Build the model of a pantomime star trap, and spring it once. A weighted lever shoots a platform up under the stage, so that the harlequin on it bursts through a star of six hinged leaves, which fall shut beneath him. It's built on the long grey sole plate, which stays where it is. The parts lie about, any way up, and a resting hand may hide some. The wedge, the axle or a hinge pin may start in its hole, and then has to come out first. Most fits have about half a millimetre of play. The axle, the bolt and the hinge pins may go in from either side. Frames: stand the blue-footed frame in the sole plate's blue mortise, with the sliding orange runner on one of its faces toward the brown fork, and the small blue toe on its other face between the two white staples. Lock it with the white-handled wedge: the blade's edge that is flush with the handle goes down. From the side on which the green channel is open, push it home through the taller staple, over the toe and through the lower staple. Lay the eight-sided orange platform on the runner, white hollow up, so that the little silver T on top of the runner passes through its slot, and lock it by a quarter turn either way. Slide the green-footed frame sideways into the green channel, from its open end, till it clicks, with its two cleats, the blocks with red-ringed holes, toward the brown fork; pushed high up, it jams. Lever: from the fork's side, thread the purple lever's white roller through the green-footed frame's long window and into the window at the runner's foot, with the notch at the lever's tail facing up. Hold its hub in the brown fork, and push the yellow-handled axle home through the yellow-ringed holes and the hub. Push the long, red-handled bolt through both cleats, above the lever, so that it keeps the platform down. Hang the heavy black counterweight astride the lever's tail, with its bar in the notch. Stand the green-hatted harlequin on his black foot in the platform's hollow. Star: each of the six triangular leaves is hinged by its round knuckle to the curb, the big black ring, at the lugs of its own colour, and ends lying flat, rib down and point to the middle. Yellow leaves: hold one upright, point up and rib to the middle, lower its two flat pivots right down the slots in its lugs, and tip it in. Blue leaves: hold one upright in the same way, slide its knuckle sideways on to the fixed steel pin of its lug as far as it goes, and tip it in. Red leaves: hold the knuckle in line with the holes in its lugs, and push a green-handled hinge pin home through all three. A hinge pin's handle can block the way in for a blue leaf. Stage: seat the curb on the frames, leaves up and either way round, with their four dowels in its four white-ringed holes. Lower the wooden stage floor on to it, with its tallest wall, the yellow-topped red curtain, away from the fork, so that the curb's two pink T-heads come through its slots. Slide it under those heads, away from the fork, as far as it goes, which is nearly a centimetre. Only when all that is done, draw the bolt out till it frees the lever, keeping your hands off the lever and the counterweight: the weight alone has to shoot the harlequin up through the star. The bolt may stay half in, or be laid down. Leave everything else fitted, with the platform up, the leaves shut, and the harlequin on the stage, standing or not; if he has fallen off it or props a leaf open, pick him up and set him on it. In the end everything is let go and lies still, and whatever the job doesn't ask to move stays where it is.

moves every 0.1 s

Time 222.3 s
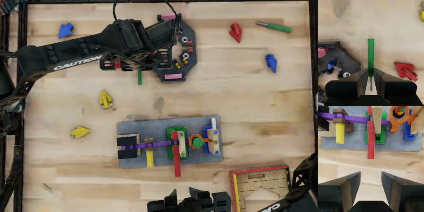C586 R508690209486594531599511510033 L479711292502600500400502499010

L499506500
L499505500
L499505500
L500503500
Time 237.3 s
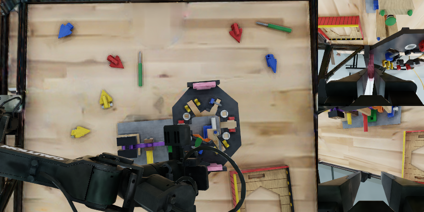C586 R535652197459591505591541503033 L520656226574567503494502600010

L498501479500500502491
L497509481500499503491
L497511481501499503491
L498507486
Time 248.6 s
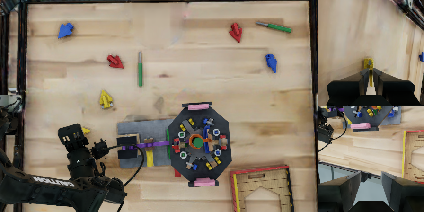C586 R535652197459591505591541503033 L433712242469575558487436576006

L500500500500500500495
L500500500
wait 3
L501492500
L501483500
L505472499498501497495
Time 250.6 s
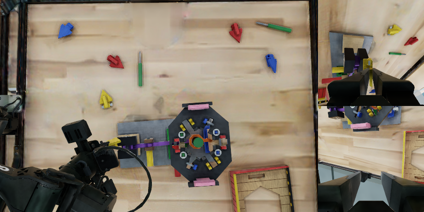C586 R535652197459591505591541503033 L462682238531587538467472590005

L526470501498501480496
L526468502499501480496
L526467503498500480496
L527466505499499480496
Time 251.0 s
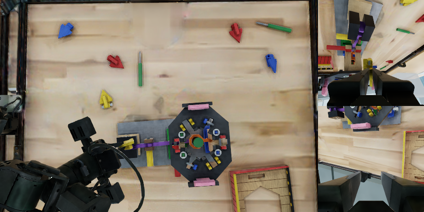C586 R535652197459591505591541503033 L475669239557574535462487591005

L527466506500499480496
L529466507502498480496
L530467508503497481496
L531473510504496483496
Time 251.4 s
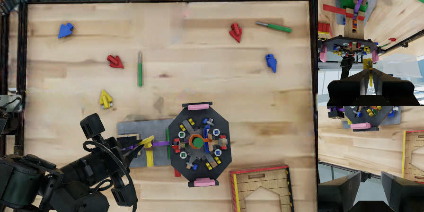C586 R535652197459591505591541503033 L487656241574556538457496590005

L532480510505496485496
L526487508504496488496
L527493510504495489496
L531499512506493488496
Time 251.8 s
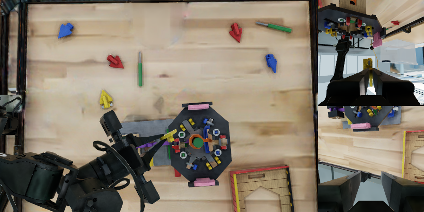C586 R535652197459591505591541503033 L499652244580539545452499587005

L527500510505494490496
L518512509504495493496
L513520507503496494496
L510524507503496496496
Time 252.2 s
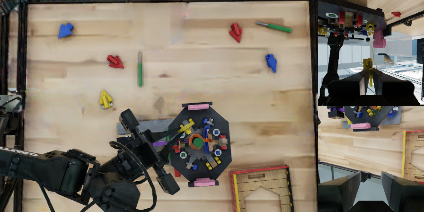C586 R535652197459591505591541503033 L507657248581528552446500584005

L508518505502497497496
L505510503
L501509502
L499510501
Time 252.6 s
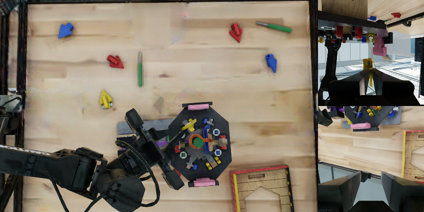C586 R535652197459591505591541503033 L509662249581526553445500583005

L499511501
L499509501
L499507501
L499506501
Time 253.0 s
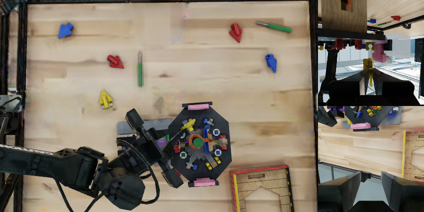C586 R535652197459591505591541503033 L508665249581526553445500583005

L499505501
L499506501
L499506501
L499504501
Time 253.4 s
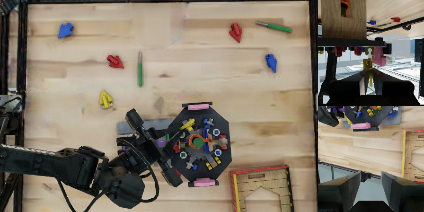C586 R535652197459591505591541503033 L508667249581526553445500583005

hold
hold
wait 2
L500500501501500504496
L500500500502502508496
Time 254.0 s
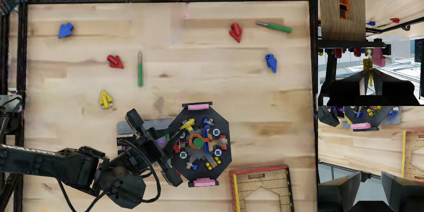C586 R535652197459591505591541503033 L508668249580527554445499583005

L500501501501501505496
L500503500
L500504500
L500504501
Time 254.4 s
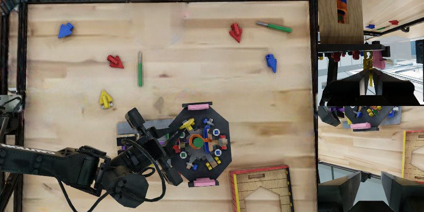C586 R535652197459591505591541503033 L508669249579530553446495584005

L500504501
L500505500
L500506500
L500500500
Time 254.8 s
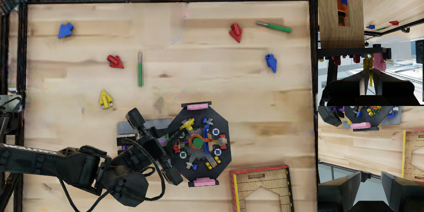C586 R535652197459591505591541503033 L508670249579530553446496584005

L500500500
hold
hold
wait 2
L499501500
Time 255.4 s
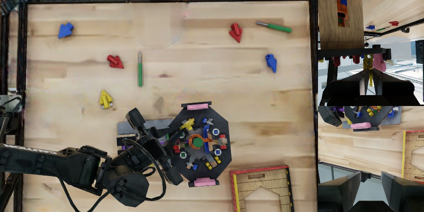C586 R535652197459591505591541503033 L508670249579530553446495584005

L499502500
L500503499
L500503500
L500500500
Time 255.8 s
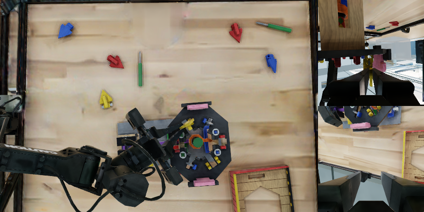C586 R535652197459591505591541503033 L508670249579530553446495584005

L500500500
hold
hold
hold
L500501500499499497496
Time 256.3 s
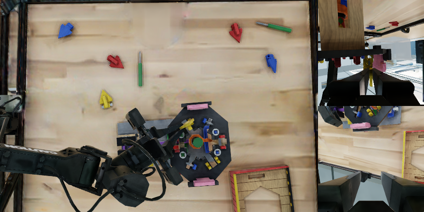C586 R535652197459591505591541503033 L508670249579530553446495584005

L500501500498499494496
L499503500499499496496
L500504500
L500503500
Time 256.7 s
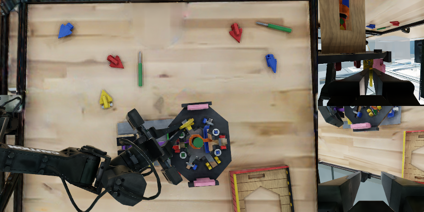C586 R535652197459591505591541503033 L508672249580527554445499583005

L500503500
L500502500
L500503500
L500503500
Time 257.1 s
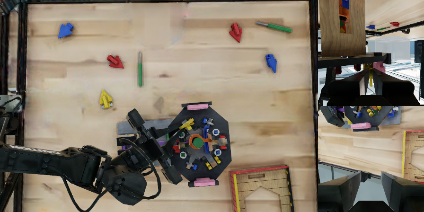C586 R535652197459591505591541503033 L508672249580527554444499583005

L500503500
L499503500
L500503500
L500503500
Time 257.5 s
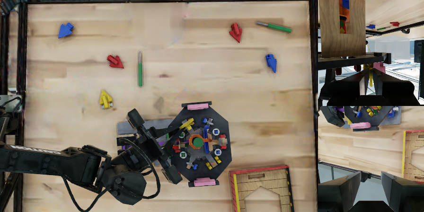C586 R535652197459591505591541503033 L508673249580526554444499583005

L500500500
hold
hold
hold
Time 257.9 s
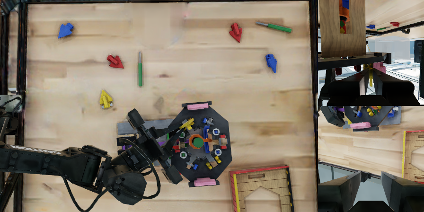C586 R535652197459591505591541503033 L508673249580526554444499583005

L500500500500500500514
L500499500500500500510
L501499498500500500514
L503499495500500500506
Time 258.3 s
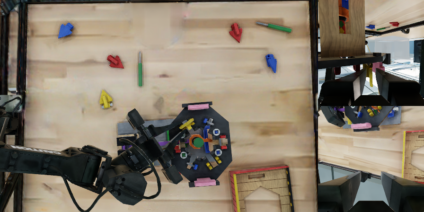C586 R535652197459591505591541503033 L508673249580526554444499583018

L504499494500500500508
L503498495500500499505
L502499496
L503499497
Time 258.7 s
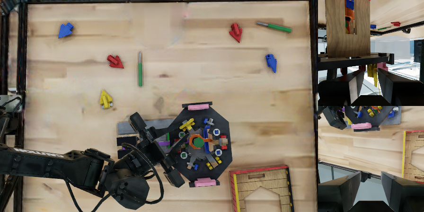C586 R535652197459591505591541503033 L509673247580526554444499583024

L504498495
L504498495
L503499495
L502498496
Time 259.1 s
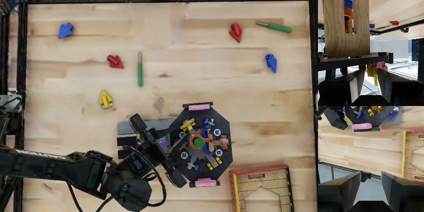C586 R535652197459591505591541503033 L510672247578526557442497581022

L502499497
L502499497
L502499496
L502499496
L502499496
L502499497
L502499496
L502499496
L502499496
L502499497
L500498499
L499499500
L499499500
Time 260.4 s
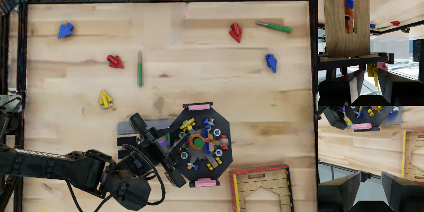C586 R535652197459591505591541503033 L510673247579526555443498582023

L499499501
L498499502
L497498503
L497497503
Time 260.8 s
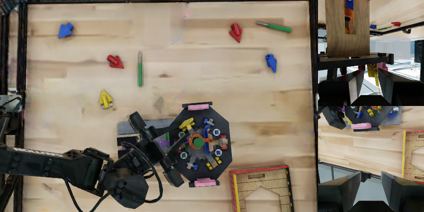C586 R535652197459591505591541503033 L509673248580526554444499583024

L498496503
L499497502
L500498500
L500497500
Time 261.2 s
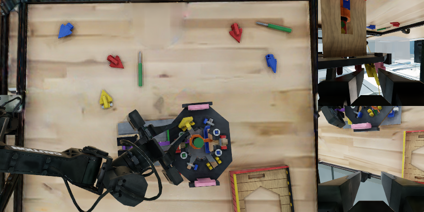C586 R535652197459591505591541503033 L508673249580527554444499583024

L500497499
L500497500
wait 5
L501500499
L502499497
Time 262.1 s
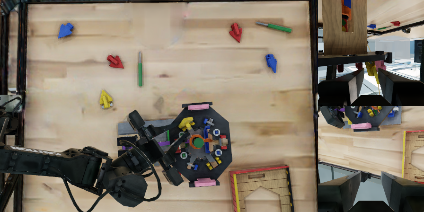C586 R535652197459591505591541503033 L509672248580526554444499583024

L502499497
L502499497
L502500497
L502500497
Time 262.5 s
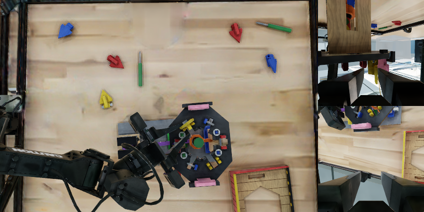C586 R535652197459591505591541503033 L510671247580526554445499583024

L502500496
L503500496
L503500497
L503501497
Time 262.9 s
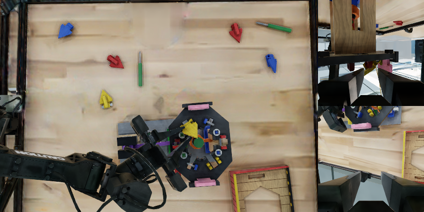C586 R535652197459591505591541503033 L511672245580526554445499583024

L501501498
hold
hold
hold
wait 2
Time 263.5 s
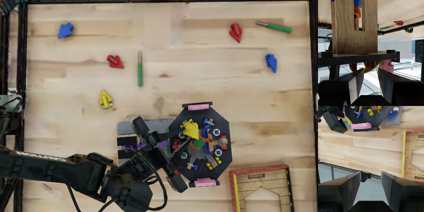C586 R535652197459591505591541503033 L511672245580526554445499583024

L496498497
L492497494
L488497491
L488497492
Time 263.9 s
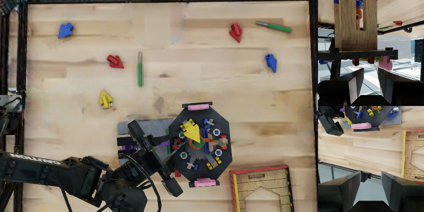C586 R535652197459591505591541503033 L508671243580526554445499583024

L489497493
L493498496
L495499497
L495499497
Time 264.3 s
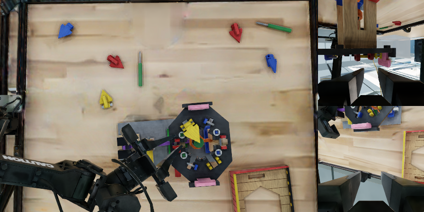C586 R535652197459591505591541503033 L505670241580526554444499583024

L495499496
L495499497
L495499497
L495500497
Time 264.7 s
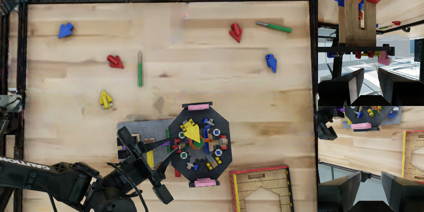C586 R535652197459591505591541503033 L503669239580526554444499583024

L495499497
L497499499
hold
hold
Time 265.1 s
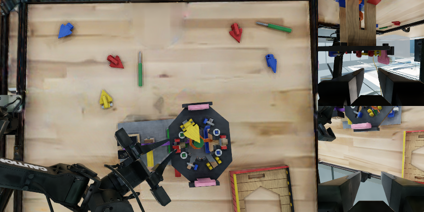C586 R535652197459591505591541503033 L502669239580526554445499583024

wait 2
R500500503
R497503511503500499500
R495506523507499498500
R493509535510498497500
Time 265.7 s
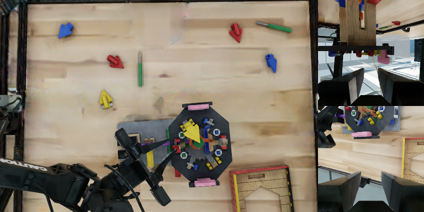C586 R534654203461591510592539506033 L502669239580526554445499583024

R493512546513498495500
R494513555516498493500
R498514561517497491500
R504516567517496489500
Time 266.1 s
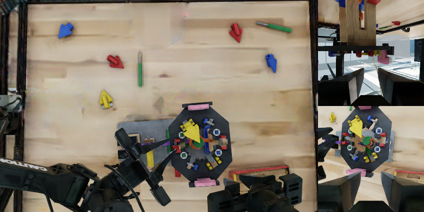C586 R533659226470591528595527516033 L502669239580526554445499583024

R510517570517496487500
R516517571517496484500
R523516570516495481500
R529515567513495480500
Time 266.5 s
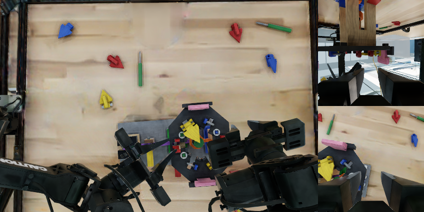C586 R540665254488588546597499525033 L502669239580526554445499583024

R534515562511495479500
R538514555509496478500
R540513547506496478500
R540512541504497479500
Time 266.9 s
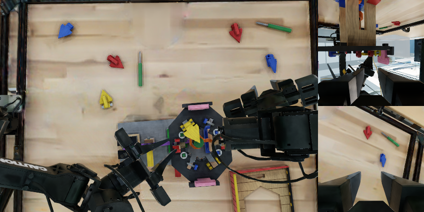C586 R553670273508584554592472529033 L502669239580526554445499583024

R539510533502497481500
R535509526501497483500
R529507519500497486500
R522505513500498490500
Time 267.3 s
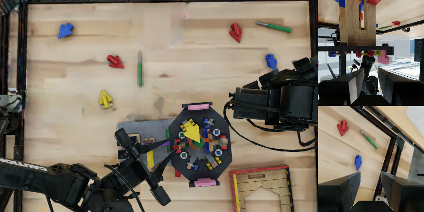C586 R569673285527578556580450532033 L502669239580526554445499583024

R513502507499499494500
R505501503
hold
hold
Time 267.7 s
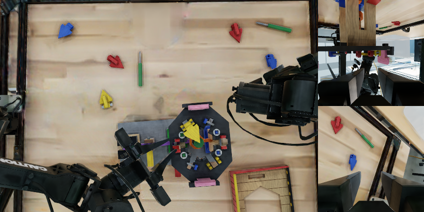C586 R571674286529578556578447533033 L502669239580526554445499583024

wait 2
R499505500
R496518501
R495536501500500498500
R494550501
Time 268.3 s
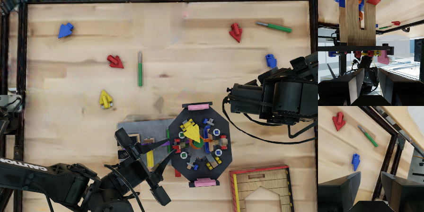C586 R570683286530577555577446533033 L502669239580526554445499583024

R498557500500500498500
R504558500500500498500
R509552499499501497500
R511541499
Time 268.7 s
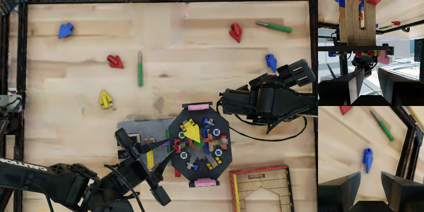C586 R572705286533577555576444533033 L502669239580526554445499583024

R508525499
R504510499
hold
hold
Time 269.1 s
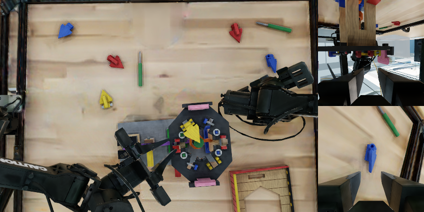C586 R574709286533577555576444533033 L502669239580526554445499583024

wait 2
R500500500500500500491
R500500500500500500491
R500500500500500500494
hold
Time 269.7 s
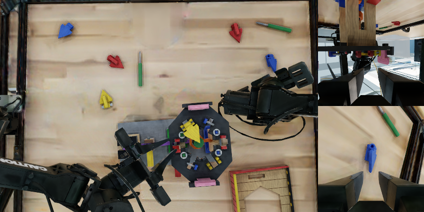C586 R574709286533577555576444533025 L502669239580526554445499583024

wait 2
R501502501
R501503502
R502504503
R502503503
R503504503
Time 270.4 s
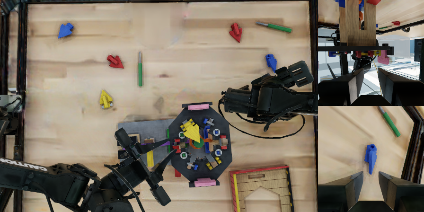C586 R574710287533577555576444533025 L502669239580526554445499583024

R502504502
R502504502501499500500
R502503502
R501503503
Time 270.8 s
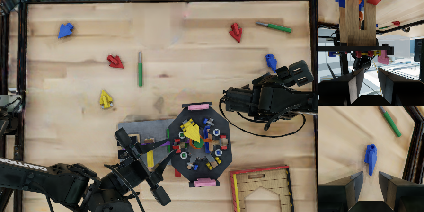C586 R575712288532577555576444533025 L502669239580526554445499583024

R501504503
R502504503
R502503503
R501503503
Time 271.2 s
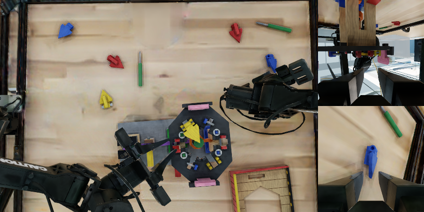C586 R575713289532577555576444533025 L502669239580526554445499583024

R501504503
R502504503
R502503502
R502501501
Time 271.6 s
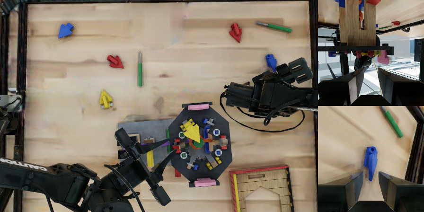C586 R576714290532577555576444533025 L502669239580526554445499583024

hold
R501500500500500499476
R501500500500500499476
R500500500500500500487
